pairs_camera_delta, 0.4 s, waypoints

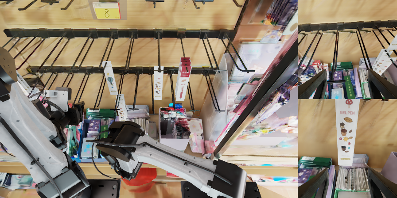R -127 144 846, -1 -68 73, 100 -6 -4, 60. L -282 17 657, 6 -48 88, 100 6 -4, 62. Camera 1051, -1 -61 -79

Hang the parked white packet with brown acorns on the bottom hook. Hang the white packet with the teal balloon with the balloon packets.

R: position x=+89 y=-53 z=-144 rotation rx=-5.9 ry=-1.2 rz=+4.0 grip=+1 | L: position x=+124 y=-12 z=+13 rotation rx=-4.3 ry=-0.5 rz=-2.6 grip=+1
